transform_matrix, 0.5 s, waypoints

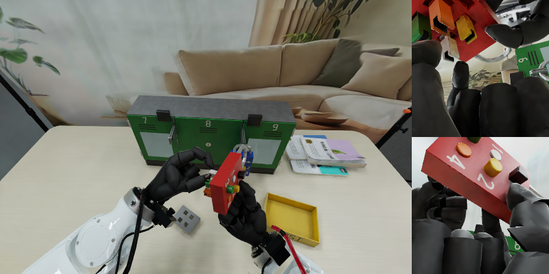R 367 -66 276, 52 1 85, -38 -89 24, 22, tips -4 -137 189, -3 -165 188, -20 -127 109, -5 -129 101, 11 -124 92. L 368 -15 315, -21 -83 52, 91 -36 -21, 18, tips -20 123 188, -24 151 182, -34 122 110, -15 126 104, -3 128 97. Camera 161 -12 613, 71 1 -70, 0 -100 -1
right matrix: -0.764 -0.378 0.524 0.367 0.448 -0.894 0.009 -0.066 0.465 0.241 0.852 0.276; gripper: 0.022; thumb: -0.004 -0.137 0.189; index: -0.003 -0.165 0.188; middle: -0.020 -0.127 0.109; ring: -0.005 -0.129 0.101; little: 0.011 -0.124 0.092
left matrix: -0.366 0.907 -0.209 0.368 -0.430 -0.364 -0.826 -0.015 -0.825 -0.212 0.523 0.315; gripper: 0.018; thumb: -0.020 0.123 0.188; index: -0.024 0.151 0.182; middle: -0.034 0.122 0.110; ring: -0.015 0.126 0.104; little: -0.003 0.128 0.097

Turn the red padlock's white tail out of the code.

right matrix: -0.763 -0.377 0.525 0.367 0.448 -0.894 0.009 -0.066 0.466 0.242 0.851 0.276; gripper: 0.000; index: -0.004 -0.166 0.188
left matrix: -0.367 0.906 -0.209 0.367 -0.429 -0.365 -0.826 -0.017 -0.825 -0.213 0.523 0.314; gripper: 0.009; thumb: -0.017 0.128 0.185; index: -0.022 0.148 0.180
